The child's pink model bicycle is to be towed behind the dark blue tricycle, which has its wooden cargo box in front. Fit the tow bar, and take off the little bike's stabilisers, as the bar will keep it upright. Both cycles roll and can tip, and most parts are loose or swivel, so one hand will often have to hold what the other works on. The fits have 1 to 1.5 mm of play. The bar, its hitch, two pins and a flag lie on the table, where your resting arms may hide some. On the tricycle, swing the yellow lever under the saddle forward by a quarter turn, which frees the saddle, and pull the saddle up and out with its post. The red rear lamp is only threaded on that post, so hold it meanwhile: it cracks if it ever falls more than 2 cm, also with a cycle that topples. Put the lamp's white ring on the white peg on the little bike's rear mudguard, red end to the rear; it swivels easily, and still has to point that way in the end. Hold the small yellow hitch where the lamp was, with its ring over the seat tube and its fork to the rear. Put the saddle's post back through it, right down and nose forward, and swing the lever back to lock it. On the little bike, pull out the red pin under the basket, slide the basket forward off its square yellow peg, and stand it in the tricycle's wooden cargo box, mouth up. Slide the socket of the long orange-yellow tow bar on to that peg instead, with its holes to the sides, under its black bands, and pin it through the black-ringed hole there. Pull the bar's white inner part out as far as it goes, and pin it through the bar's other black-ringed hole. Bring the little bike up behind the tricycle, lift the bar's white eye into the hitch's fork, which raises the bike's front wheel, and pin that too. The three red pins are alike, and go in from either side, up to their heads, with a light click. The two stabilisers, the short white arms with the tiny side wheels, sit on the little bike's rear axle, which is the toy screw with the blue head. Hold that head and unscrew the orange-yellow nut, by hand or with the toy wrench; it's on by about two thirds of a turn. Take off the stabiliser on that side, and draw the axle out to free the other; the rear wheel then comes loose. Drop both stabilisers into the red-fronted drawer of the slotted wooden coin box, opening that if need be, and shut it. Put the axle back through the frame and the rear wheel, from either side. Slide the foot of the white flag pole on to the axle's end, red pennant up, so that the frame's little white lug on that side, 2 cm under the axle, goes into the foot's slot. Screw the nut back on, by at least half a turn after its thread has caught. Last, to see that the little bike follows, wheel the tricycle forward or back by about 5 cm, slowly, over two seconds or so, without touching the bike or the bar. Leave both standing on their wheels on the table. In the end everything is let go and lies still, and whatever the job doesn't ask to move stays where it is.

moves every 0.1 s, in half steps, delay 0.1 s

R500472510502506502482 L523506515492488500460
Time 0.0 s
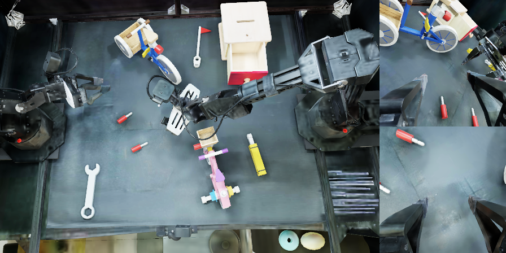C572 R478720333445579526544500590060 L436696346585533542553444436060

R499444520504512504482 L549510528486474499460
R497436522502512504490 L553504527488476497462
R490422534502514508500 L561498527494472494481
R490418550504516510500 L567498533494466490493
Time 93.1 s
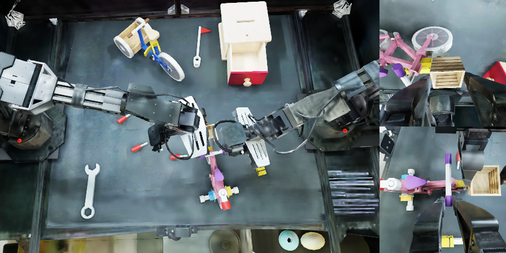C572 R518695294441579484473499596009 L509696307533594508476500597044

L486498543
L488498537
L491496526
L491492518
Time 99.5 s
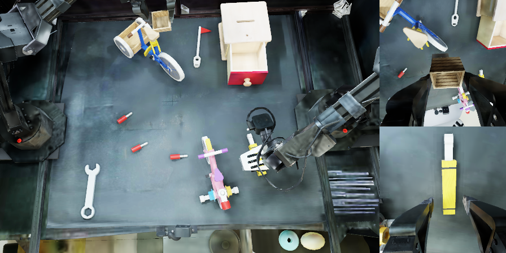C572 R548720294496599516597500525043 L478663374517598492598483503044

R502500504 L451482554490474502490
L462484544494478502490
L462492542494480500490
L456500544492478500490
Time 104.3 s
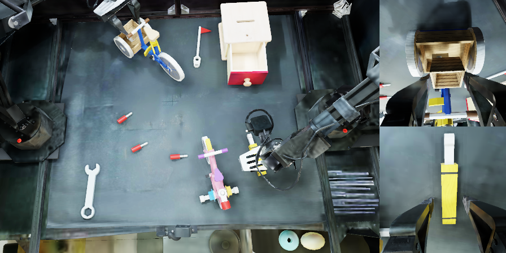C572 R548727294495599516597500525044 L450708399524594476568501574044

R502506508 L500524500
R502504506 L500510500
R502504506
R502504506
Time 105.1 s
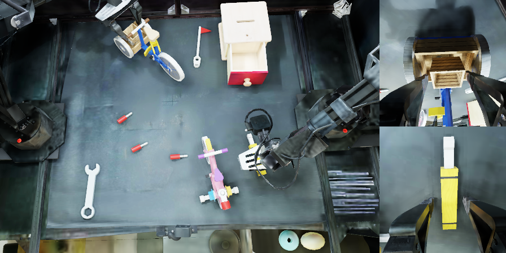C572 R548728295496599516597500524044 L450712399525594476568501574057

hold
hold
hold
R500500500502500498460
R500500500502500500460
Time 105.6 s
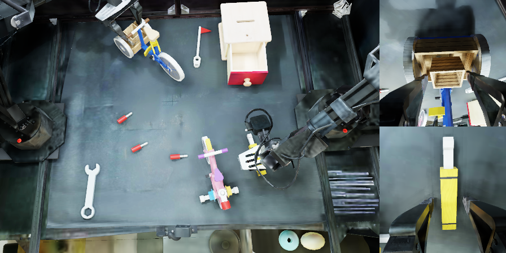C572 R548728296496599516597500524037 L450712399525594476568501573058

R498500500500498500471
R496498496500498500480
R498498496498498500480
R498498498500498500480
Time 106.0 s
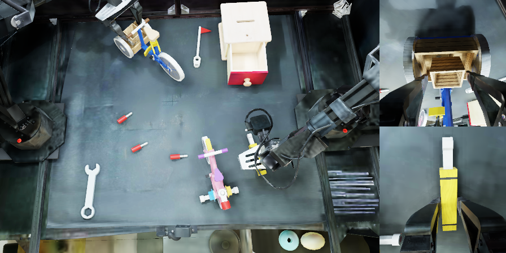C572 R548728296497598517597499524021 L450712399525594476568501573058

L502470500
L500440500
L502416498512506497500
L504400496524512493500
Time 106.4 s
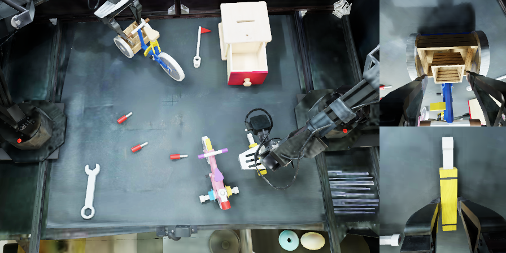C572 R548728296497598517597499524021 L449708399523594475569502572058

L508416496524512493500
R498460500 L515420481528516491500
R498424500 L517418469535522490500
R490406504 L518424455537524490500
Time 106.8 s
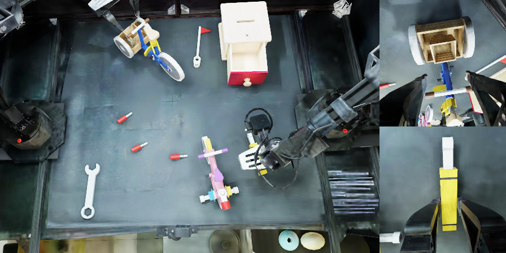C572 R548725296497598518597498525021 L450696398525596486574490566058

R481408511 L521440447533522490500
R477416517 L516454449528518491500
R462434532 L517464447526518491474
R450446542 L515470445526518493474
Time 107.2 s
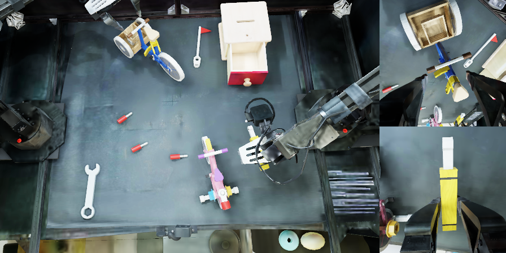C572 R545710298497598517596498526021 L453686390529596500581475553053

R446456547500506504490 L517474443526518493484
R441470553500506504490 L519480441526518493500
R439480557 L517482439526518491500
R437490561 L517488439526518493500
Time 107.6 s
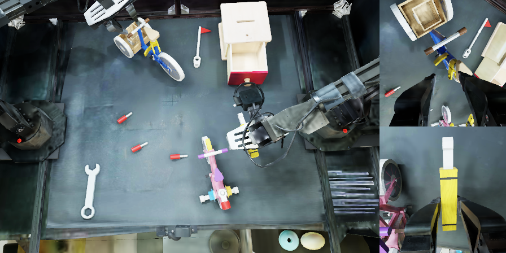C572 R537704306497598517597499525021 L456681381533594511585465539032

R435494561 L515490439526518493500
R435498561 L515494439526518493500
R435500561 L515496439526516491500
R435500561 L515498439526518493500
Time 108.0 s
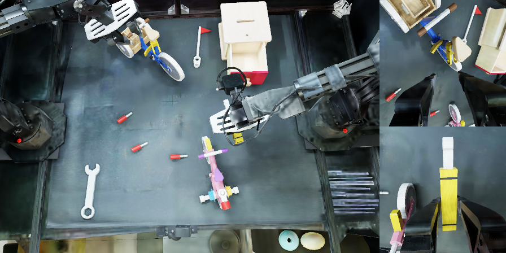C572 R526704316497598517597498525021 L459679371539590522587457524032

R433500561 L515498439526518493500
R435502559 L515502439524518493500
R429500553 L515504439526518493500
R424496548 L515506437528520493500
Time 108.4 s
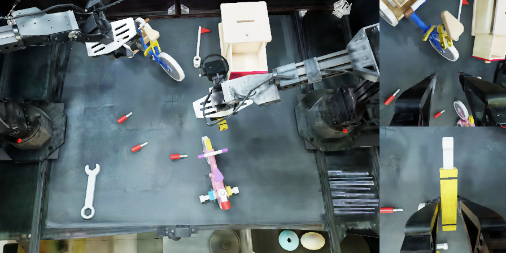C572 R516705326497598517597498525021 L462679361545584531586450509032

R426492541 L515506439526520495500
R448490498 L515508437526522495500
R468486452 L515510435528522493500
R483486435 L513510441526520495500
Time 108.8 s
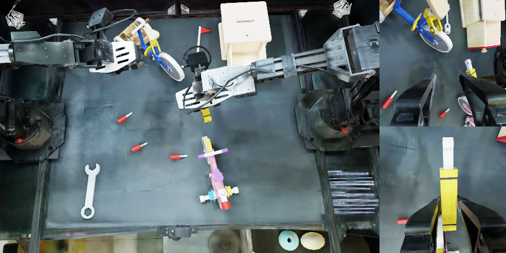C572 R506705331497598517597498524021 L464679351552577538584447492032

R493488436 L515512433530522495500
R498490448 L515514427532524494500
R500490468 L513512443526522495500
R499490484 L515514439528522497500
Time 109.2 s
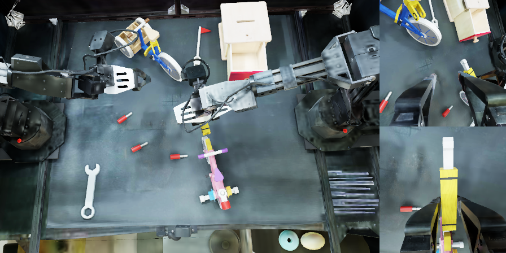C572 R505705321497598517597498524021 L467679339560568543580446474032

R494490492 L515516437532522496500
R496490496 L513518441526520497500
R496490496 L515520437528522497500
R496490496 L517524439532520498500
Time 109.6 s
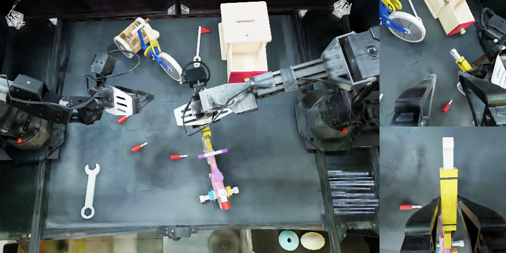C572 R505705320497598517597498524021 L470679329568558545574447457032

R496492496 L513522445528518499500
R496490498 L515522439530520499500
R498492498 L519522437532522496500
R496492498 L515522445526518497500
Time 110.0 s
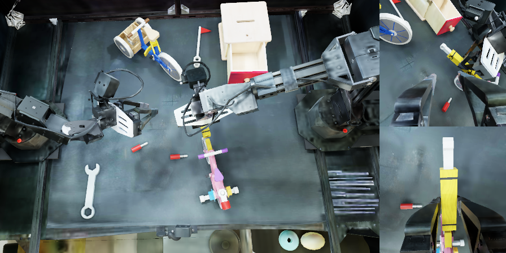C572 R505704320497598517597499524021 L473681320574548547567453443032

L517522439528520497500
L523522435532522496500
L517518447526518497500
L523516441528520495500
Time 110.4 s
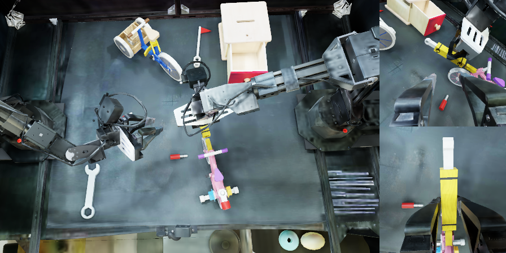C572 R505704319496598517597499524021 L477683309580539545558461429032

L533516437532520494500
L529510447524518493500
L533510441526520493500
L545514440530522491500
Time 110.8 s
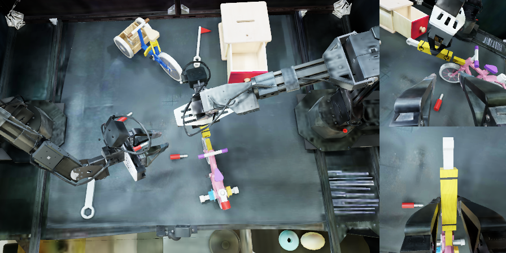C572 R505704319496598517597500524021 L481686301586530542549472418032

L534512452524518493500
L540512456522518493500
L546510464522518493500
L548512468522518493500
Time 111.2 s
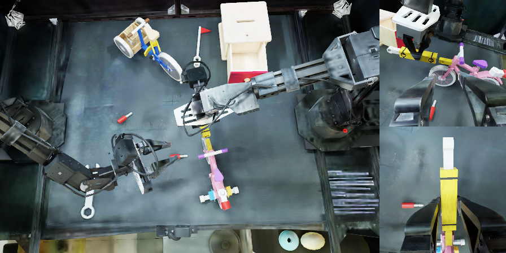C572 R505704319496598517597500524021 L488688293591521536539484409032

L531506483514510495500
L528506493512508495500
L528504497512508495500
L528508501512508497500
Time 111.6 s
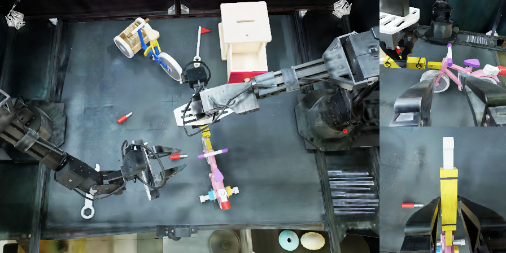C572 R505703319496598517597500524021 L494690289594515530532492406032

L526504501508506496500
L522504499506506496500
L520506499506506496500
L518504499508506496500
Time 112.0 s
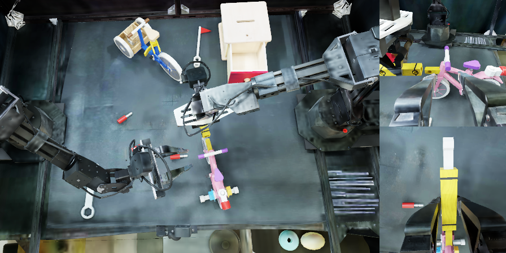C572 R505703319496598517597500524021 L498691289595512528528497404032

L518504499506506496500
L514502501504504498500
L508500502
L504498500
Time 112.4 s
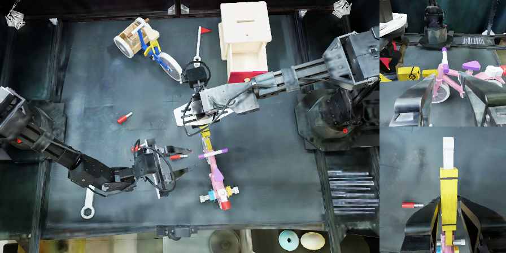C572 R505703319496598517597500524021 L500692289596510525525501403032

hold
hold
hold
hold
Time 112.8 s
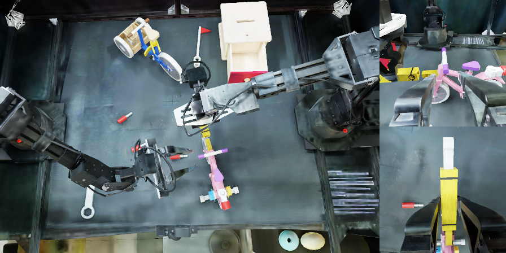C572 R505703319496598517597500524021 L501692289596510525525501403032

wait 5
R502500498502498500490 L510500504
R502502496504498498490 L516500507
R502504494 L520500507500500498500
R500502494 L512502505
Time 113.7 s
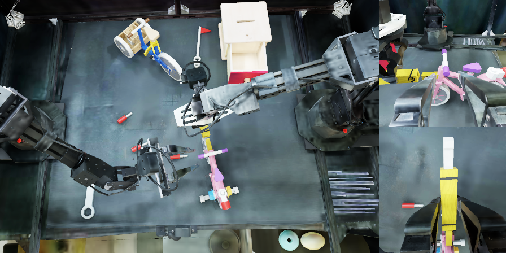C572 R505703319496598518597500525021 L502692290596510525525501403032

R500504498 L512502503
R500504500 L514500503
R500504500 L516500505
R500504500 L516500505
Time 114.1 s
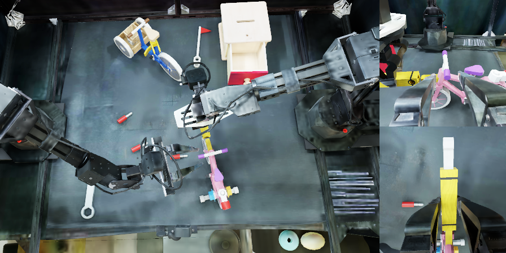C572 R505703319496598519597499525021 L505692291596509525525501403032

R500506500 L510500502
R500504498
R500504500
hold
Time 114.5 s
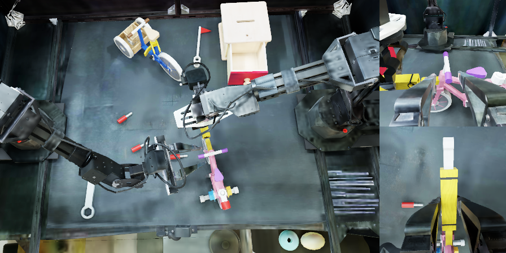C572 R505704319496598519597499525021 L506692291596509525525501403032

L500498498500500498468
L500498498500500498468
L498498498500500500481
L498498498500500500491
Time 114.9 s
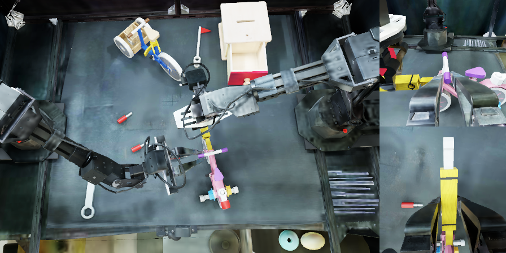C572 R505704319496598519597499525021 L506692291596509525525501403010

L500498498500500500491
L500500498500500500491
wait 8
R502500496
R506502490
R507500484
R507500482
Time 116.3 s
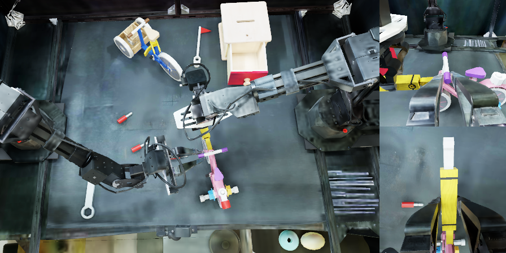C572 R505704318496598519597499525021 L506692292596509525525500403010

R507502486
R507500484
R509502482
R507502484
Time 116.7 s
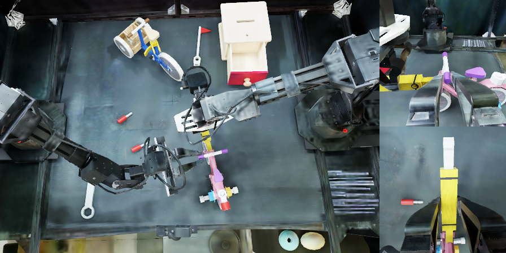C572 R505704316496598519597499524021 L506692291597509524525500403010

R509502480 L500500506
R511502478 L500500508
R509500480 L500502508
R509502482 L500502508
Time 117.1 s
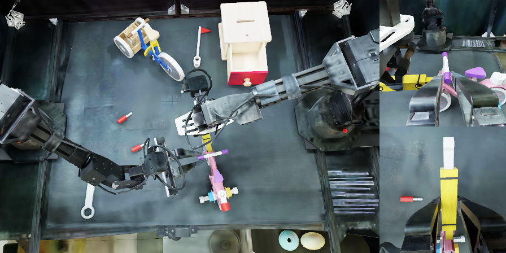C572 R506704314496598519597499525021 L506692290597508524524500403010

R509502480 L500500506
R509500484 L500500504
R507502486 L500498506
R506502492 L500500506
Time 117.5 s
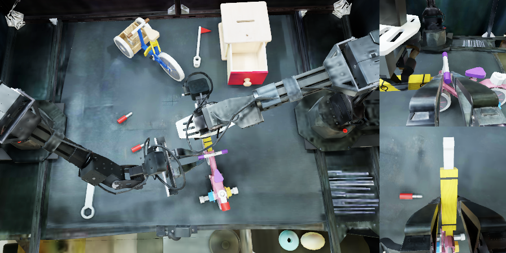C572 R506704312496598520597499525021 L506692290597508524524500403010

R506502494
R506502492
R504500492
R506500494
R504502496
R504500496
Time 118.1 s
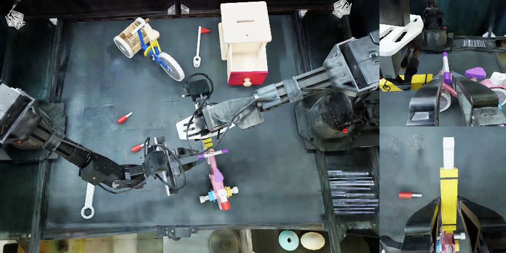C572 R507704311496598519597499525021 L506692291597509525525500403010

R504500498
hold
hold
hold
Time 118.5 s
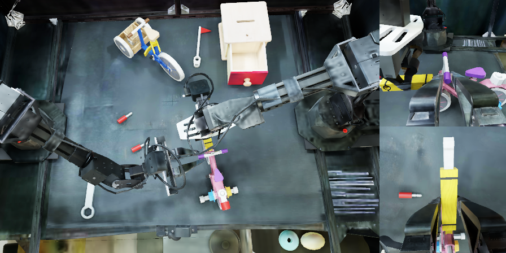C572 R507704311496598519597499525021 L506692291597509524525501403010

hold
L500498500500500500523
L500502500500500500523
L500498500500500500517
R498498506 L498498490
R498498508 L498502492
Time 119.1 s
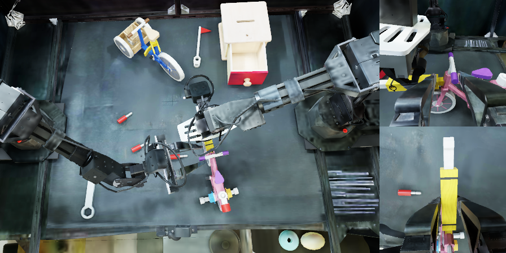C572 R507704310496598519597499525021 L507692292596508526526501403032

R498498508 L498500492
R498500508 L498500492
R498498504 L481500487
R498500504 L461500482
R498500504 L439504481498504508500
R498500504 L427512481495506514500
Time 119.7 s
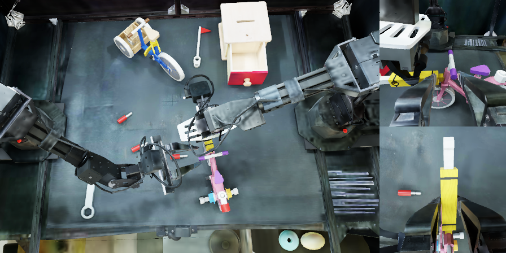C572 R507704310496598519597499525021 L503692291596509525525501403032

L433516485497506516500
L438536493497508520500
L442554503497510524500
L441564511497510526500
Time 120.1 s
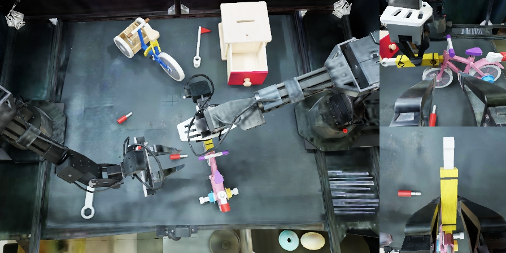C572 R507704311496598519597499525021 L491695290596519522522500402032

L460548508497506518500
L465550510497506518500
L463560514497506520500
L461568518497508522500
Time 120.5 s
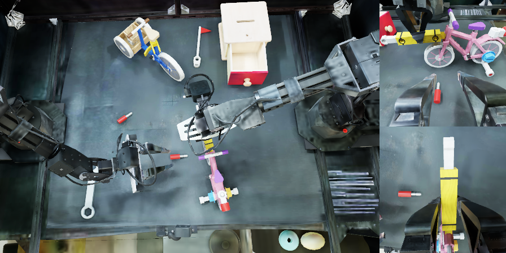C572 R507704311496598519597499525021 L483704292594531517518501402032

L471554519497506518500
L487550515499504516500
L499548512499504516500
L503548512499504514500
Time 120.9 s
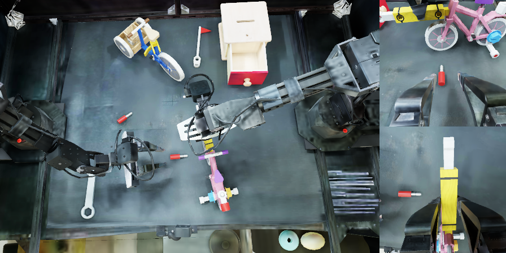C572 R507704311496598519597499525021 L479711294591540513514500401032

L504548510499504514500
L504542508499502512500
L504538506499502512500
L506534506500502510500
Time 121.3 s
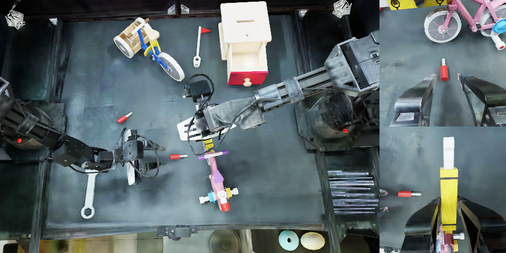C572 R507704311496598519597499525021 L479717296588546511512500401032

L508528504500502508500
L510528502500500506500
L508524500500500506500
L506520500
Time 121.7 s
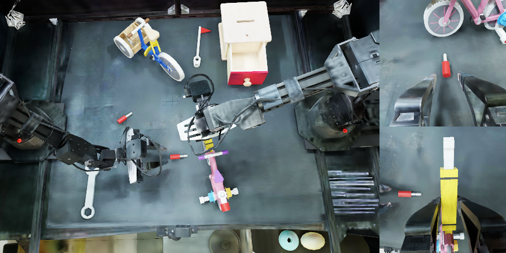C572 R507704311496598519597499525021 L480720297586549510511500401032

L506514500
L506512500
L506510498
L506512500
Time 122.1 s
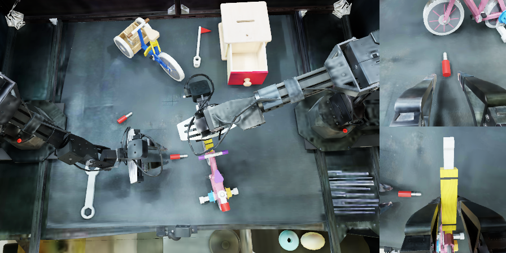C572 R507704311496598519597499525021 L480721297586550510511500401032

L504508500
L502504500
hold
hold
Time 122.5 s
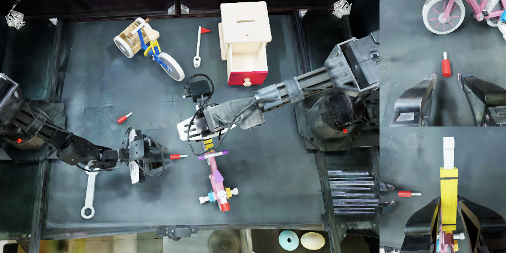C572 R507704311496598519597499525021 L480722297586551510511500401032

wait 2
L508506500
L516510501
L520512503
L512508503
L510506502
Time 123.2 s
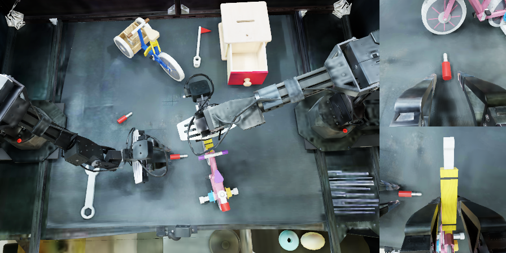C572 R507704311496598519597499525021 L483724297585551510512500401032

L512506501
L514506501
L516506503
L510506502
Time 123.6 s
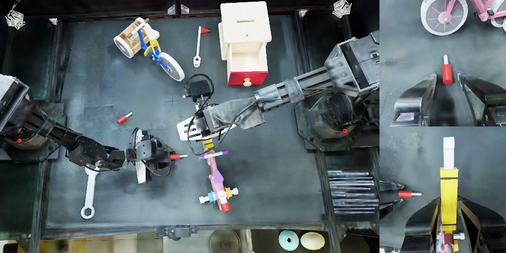C572 R507704311496598519597499525021 L485725298585551510511500401032

L506502500
hold
hold
hold
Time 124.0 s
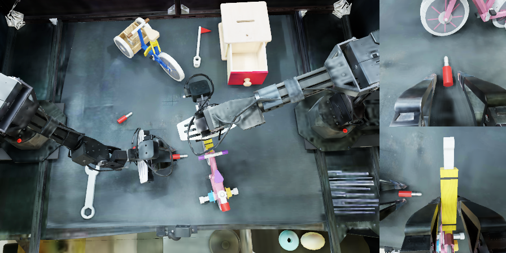C572 R507704311496598519597499525021 L486726298585551510512500401032

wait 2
L500498500500500498468
L500500500500500500468
L500500500500500500481
L500500500500500500487
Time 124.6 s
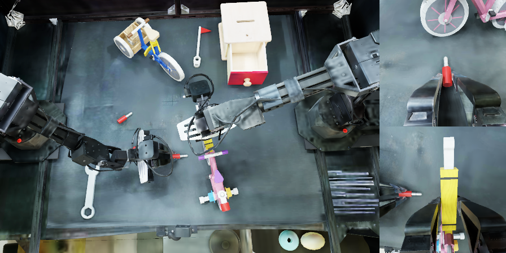C572 R507704311496598519597499525021 L486726298586551510511500401013

L500500500500500500487
L500500500500500500487
L500476500508500500490
L498450500518500501490
L500446496530500501490
L502454490534500502490
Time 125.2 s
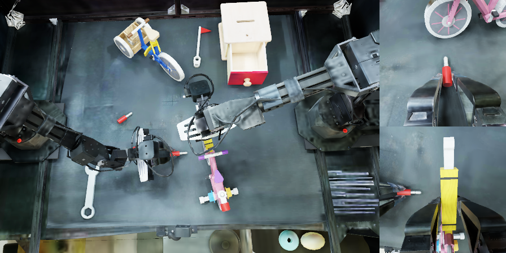C572 R507704311496598519597499525021 L486722299585551515512509401013

L502464490538500502490
L502466492538500502490
L502466492540500502490
L502470492540500502490
